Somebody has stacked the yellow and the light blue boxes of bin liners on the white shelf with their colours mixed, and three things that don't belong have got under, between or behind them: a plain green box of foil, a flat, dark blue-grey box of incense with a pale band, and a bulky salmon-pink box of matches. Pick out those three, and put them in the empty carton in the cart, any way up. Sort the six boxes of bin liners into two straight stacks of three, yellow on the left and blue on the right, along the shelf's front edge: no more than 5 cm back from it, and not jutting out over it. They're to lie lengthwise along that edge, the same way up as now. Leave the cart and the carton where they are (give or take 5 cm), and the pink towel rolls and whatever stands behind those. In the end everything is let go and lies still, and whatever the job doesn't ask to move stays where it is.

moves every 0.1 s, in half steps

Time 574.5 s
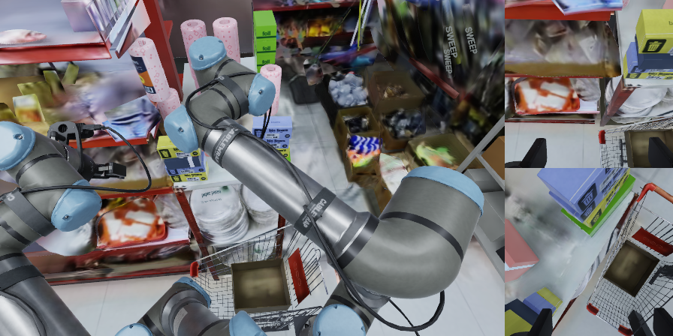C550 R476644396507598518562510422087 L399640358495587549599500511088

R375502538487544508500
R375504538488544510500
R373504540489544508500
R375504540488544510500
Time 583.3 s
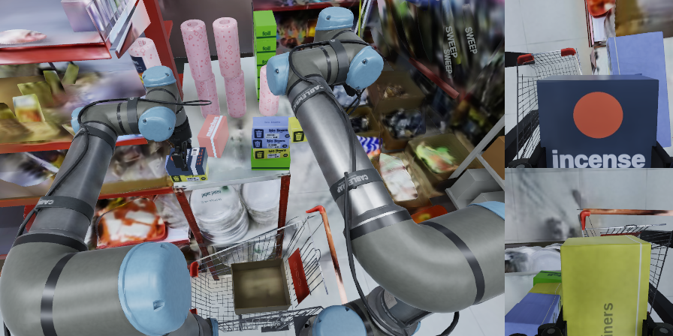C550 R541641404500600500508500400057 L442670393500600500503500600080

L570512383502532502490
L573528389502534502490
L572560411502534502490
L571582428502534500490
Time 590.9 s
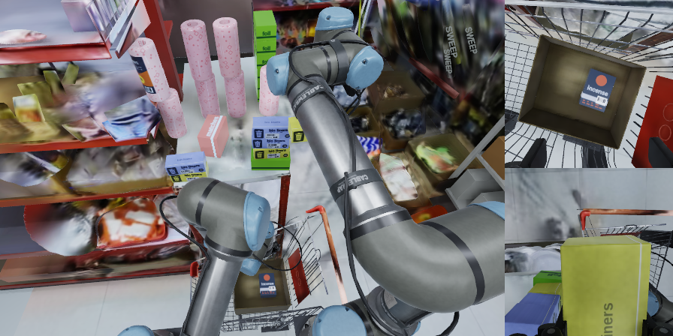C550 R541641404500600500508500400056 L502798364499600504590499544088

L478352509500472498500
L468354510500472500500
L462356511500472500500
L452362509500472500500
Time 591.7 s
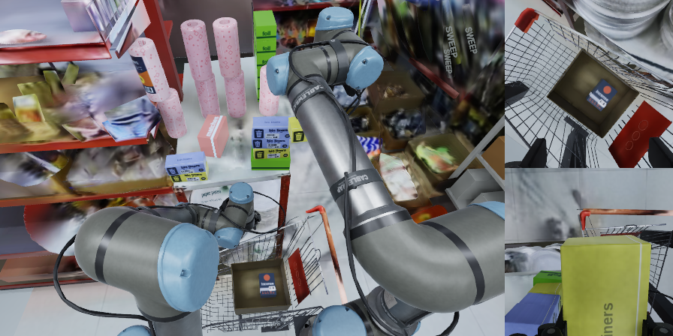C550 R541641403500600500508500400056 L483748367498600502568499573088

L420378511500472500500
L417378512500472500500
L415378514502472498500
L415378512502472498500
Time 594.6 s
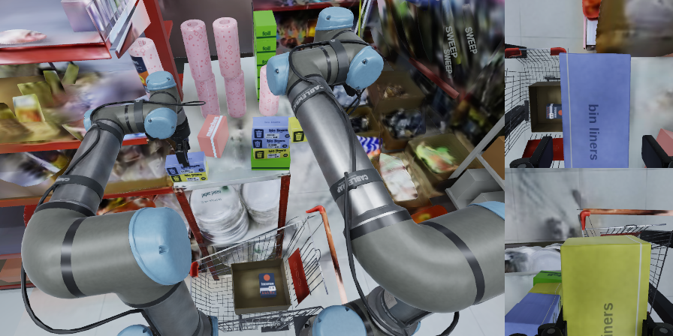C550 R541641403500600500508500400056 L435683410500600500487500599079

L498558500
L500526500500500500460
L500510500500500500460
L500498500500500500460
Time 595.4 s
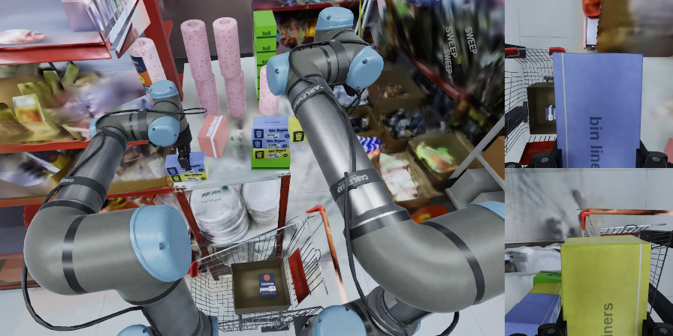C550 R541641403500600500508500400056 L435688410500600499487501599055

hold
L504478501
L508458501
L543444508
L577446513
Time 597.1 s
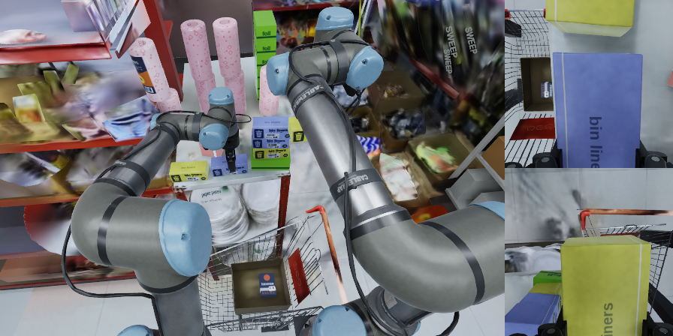C550 R541641403500600500508500400056 L474699416500600500487500599055

hold
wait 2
L500508500
L500516502502498500490
L500512500502498500524
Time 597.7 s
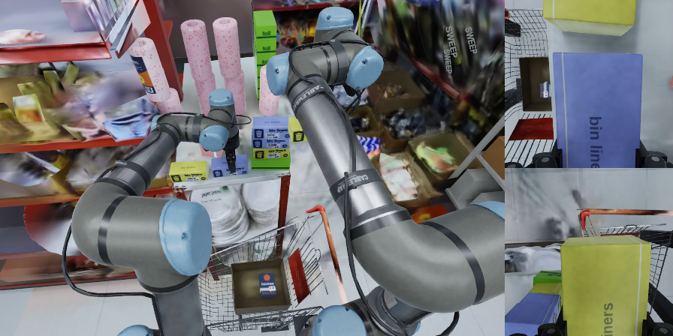C550 R541641403500600500508500400056 L474701417500600500487500599055

L500506500500498500524
L500500500500500502524
L500498500500500502515
L500478500
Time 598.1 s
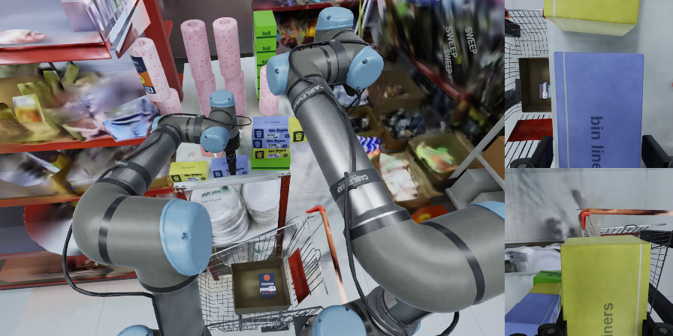C550 R541641403500600500508500400056 L474701416499600500486500599078

L500460502
L492424499
L484400498
L443410492500504500500
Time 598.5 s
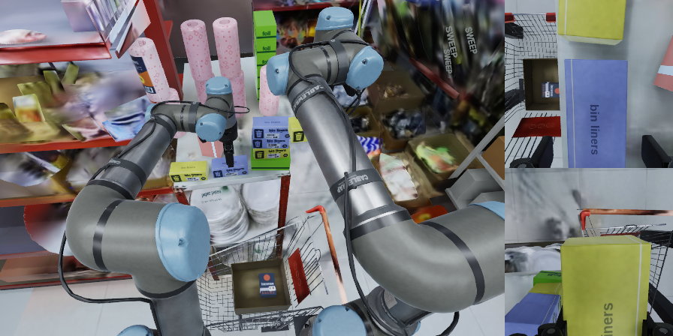C550 R541641403500600500508500400056 L472688416499600500486500599078

L407436488500508500500
L375470482500508498500
L372484479500508498500
L378498480500506500500
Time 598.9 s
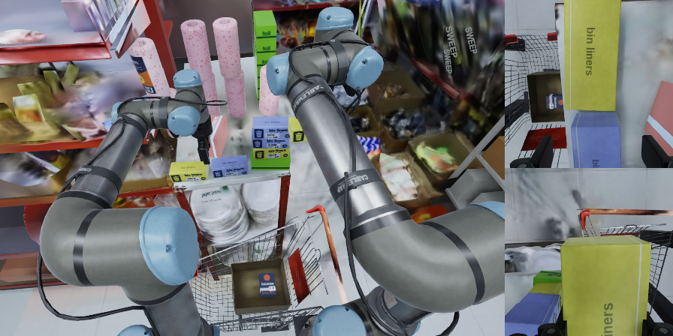C550 R541641403500600500508500400056 L450683413500600500491500600078

L389498484502508500500
L419500488
L441498491500506500500
L472498496
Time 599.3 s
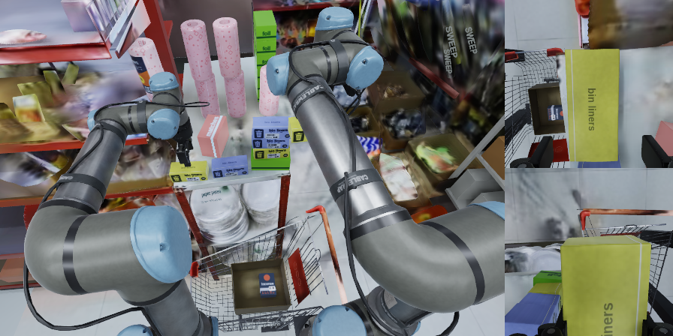C550 R541641403500600500508500400056 L436683411500600500495500600078

L488498498
hold
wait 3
L498524498
L498550498500498500500
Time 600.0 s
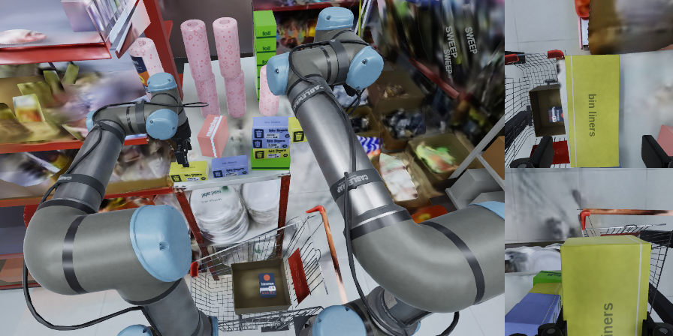C550 R541641403500600500508500400056 L435685411500600500495500600078

L498578498
L500588500
L500578498
L500560498
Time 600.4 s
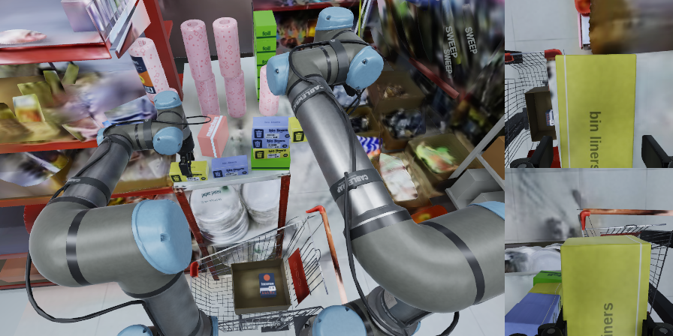C550 R541641403500600500508500400056 L435699411500600500495500600078

L500530500500498500460
L500512500500498500460
L500500500500498500460
L500500500500500500460
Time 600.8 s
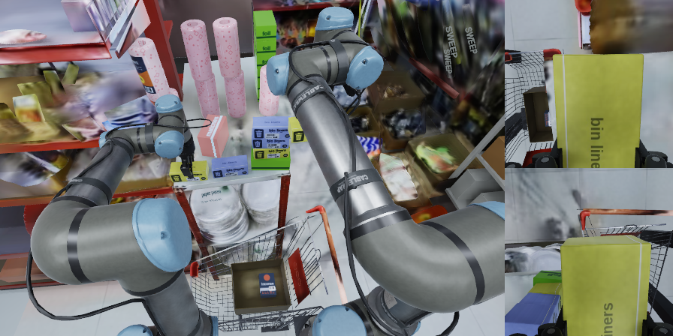C550 R541641403500600500508500400056 L435701411500600500494500600055

L500502498500500500460
L500502498500500500460
L500502500500500500460
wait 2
L504494501500496500490
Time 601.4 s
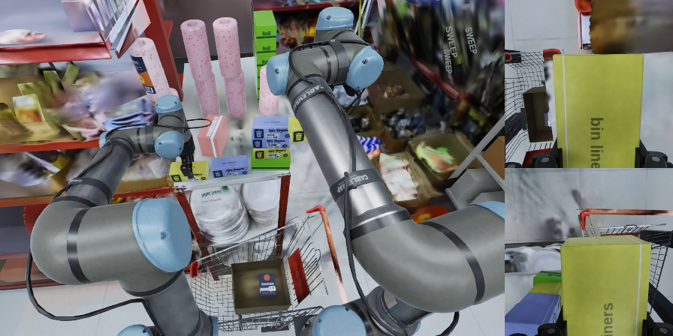C550 R541641403500600500508500400056 L435701411500600500493500600055

L510488501500490500490
L512494504500488500490
L510504503500490498490
L504506503500494498524
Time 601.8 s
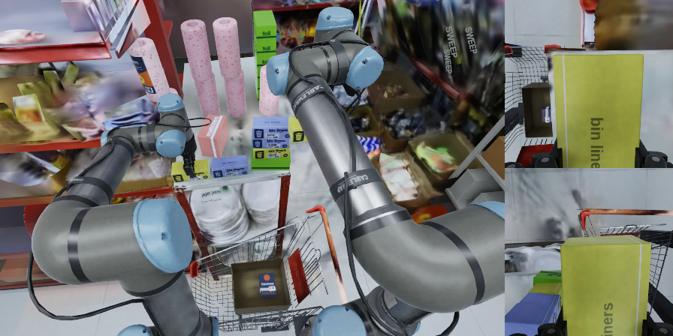C550 R541641403500600500508500400056 L437701411500600500487500599055

L502504500500498500524
L500500500500500500524
L500500500500500500515
hold
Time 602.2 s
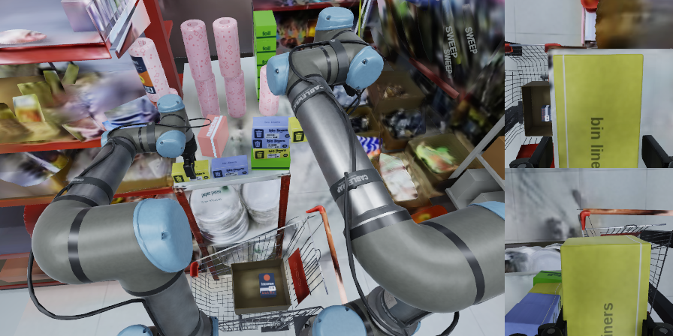C550 R541641403500600500508500400056 L437701411501600500487500599079

hold
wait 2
L500478502
L500456500
L500414502
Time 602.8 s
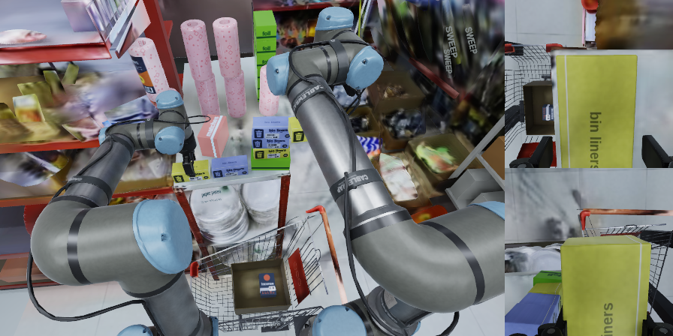C550 R541641403500600500508500400056 L437696411501600500487501599079

L500386500
L506384517502512502500
L512398530504526503500
L518438541505552505509
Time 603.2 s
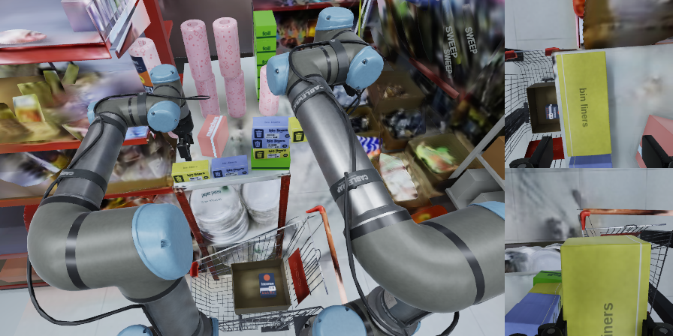C550 R541641403500600500508500400056 L438677415500600501497499600079

L518466541507568505509
L520490545507578507508
L521492552507578507500
L522498556507578507500
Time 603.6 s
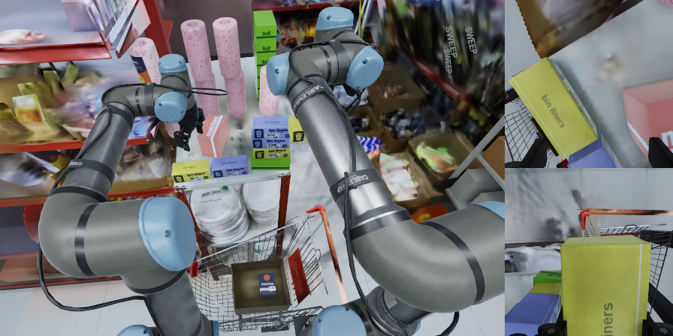C550 R541641403500600500508500400056 L442674424497600506544495590088

L524498556509576507500
L524498558509576507500
L526498558507576507500
L525500562507576507500
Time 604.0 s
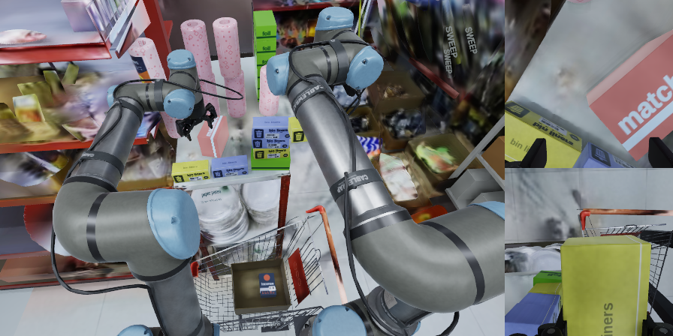C550 R541641403500600500508500400056 L446674434498599513582495558088

L527500563507574507500
L528500561509574507500
L526500556507576507500
L523502550507574507500
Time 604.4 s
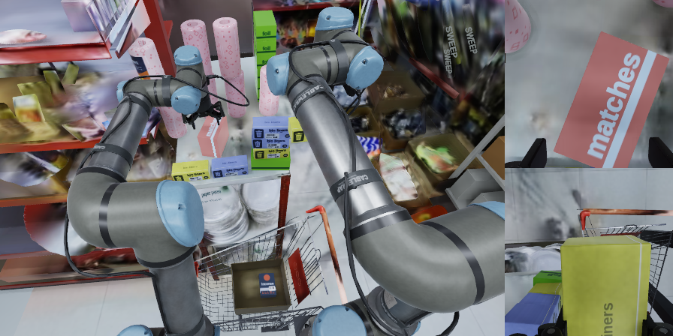C550 R541641403500600500508500400056 L451674445501598518599497513088

L520502543507570505500
L514502530505552505500
L511500522504536503500
L504500511502516502500
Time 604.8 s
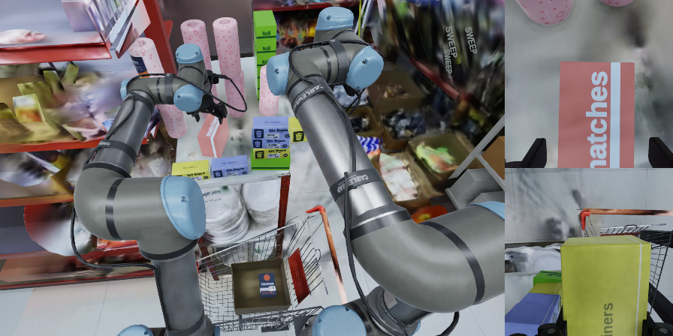C550 R541641403500600500508500400056 L453674450504598520598500482088

L504500503500508500500
hold
hold
hold
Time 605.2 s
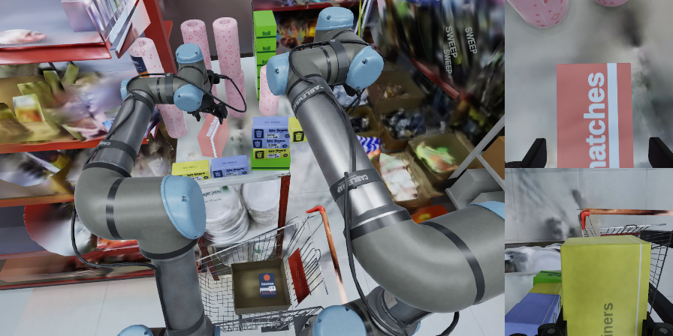C550 R541641403500600500508500400056 L453674450504598520598500480088

hold
L500518502
L500536502
L500542502
L500532500
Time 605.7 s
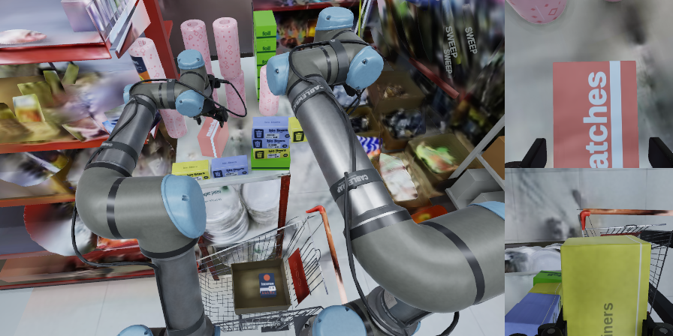C550 R541641403500600500508500400056 L453679451504598520598500480088

L500524500
L500522500
L500522500
L500522500
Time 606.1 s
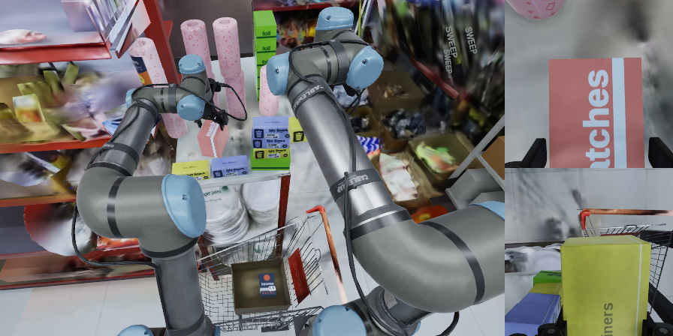C550 R541641403500600500508500400056 L453683451504598520598500480088

L500528500
L500532500
L500522500500498500460
L500508500500498500460
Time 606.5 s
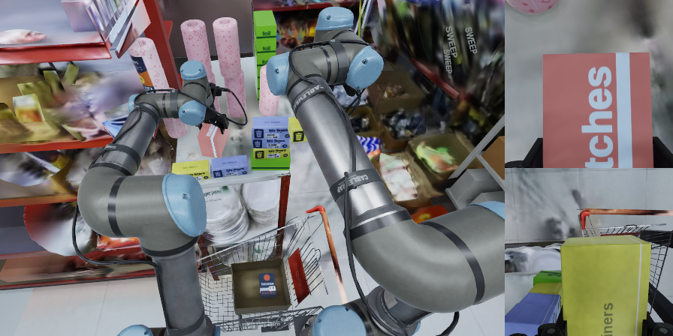C550 R541641403500600500508500400056 L453687451504598520598500480082

L500500500500498500460
L500498498500500500460
L500498498500500500460
L500498498500500500460
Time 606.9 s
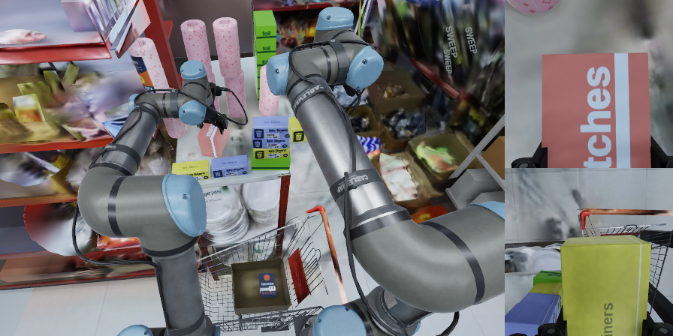C550 R541641403500600500508500400056 L453687451504598520598500480077

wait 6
L500474498
L501450496
L508412471
L516392446
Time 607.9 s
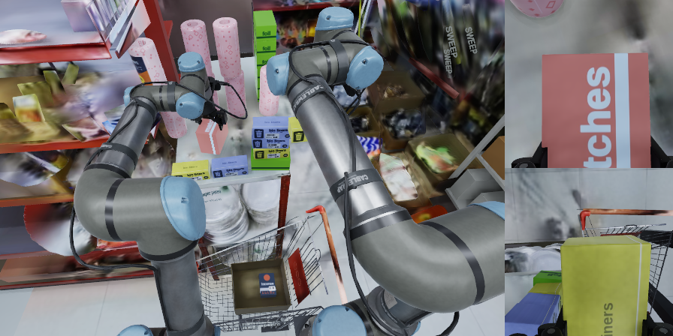C550 R541641403500600500508500400056 L454677447504598520598500480077

L524402402
L530430379
L531466357502496502490
L531482355502494502490
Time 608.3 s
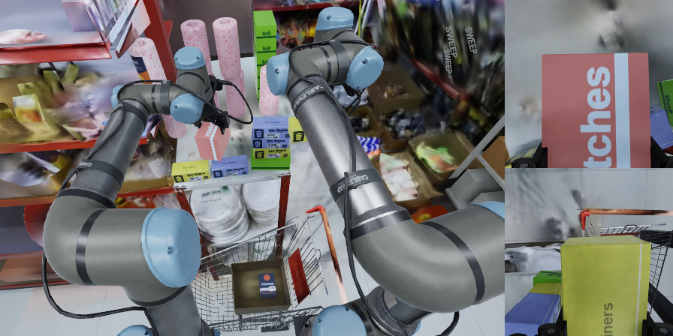C550 R541641403500600500508500400056 L459665424504598520598500482077

L530498353501492504490
L532502353500494502490
L531510355502494502490
L531512355502494502490
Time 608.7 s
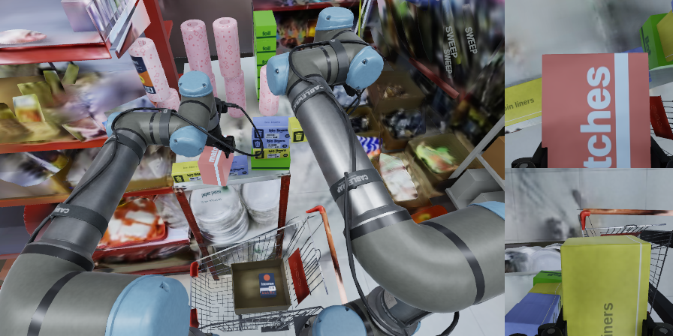C550 R541641403500600500508500400056 L465667397501598520599502486077

L530538363502492502490
L531560373500492502490
L524600402500492502490
L523618427501492504490
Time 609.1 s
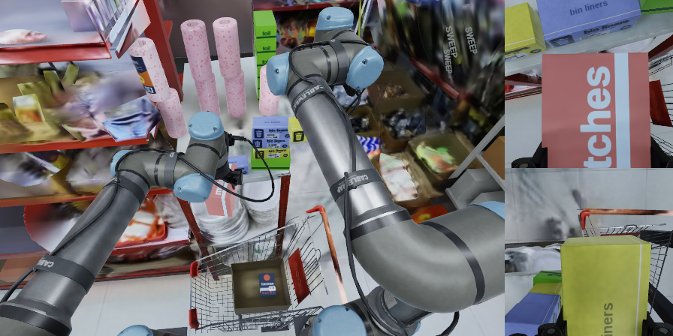C550 R541641403500600500508500400056 L470680375499598520600503491077

R480500501 L516640458501492504490
R461500502 L514644474502492502490
R418500506 L510652487500494502490
R394500509 L510652487500494502490
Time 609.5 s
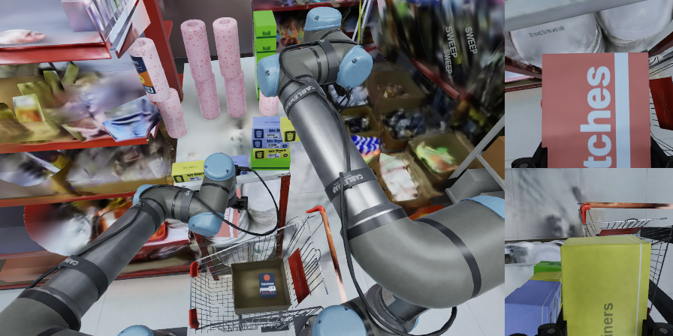C550 R531641404500600500508500400056 L473707369496598520600505496077

R367500511500498500490 L512652488499494504490
R361500512 L512652488500492502490
R355500511500496502490 L512654488500494502490
R355500511 L510654487500494502490
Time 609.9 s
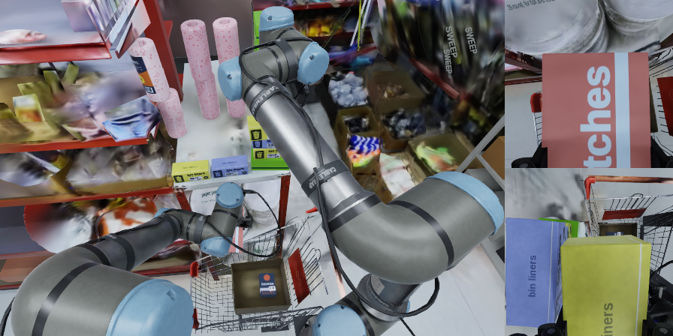C550 R506641406499600500509500400056 L475735367494598520600506500077

R355500511 L510654485499494504490
R353502511500498502490 L510654485499494504490
R355502509 L512654486500494502490
R355502509 L512652488500494502490
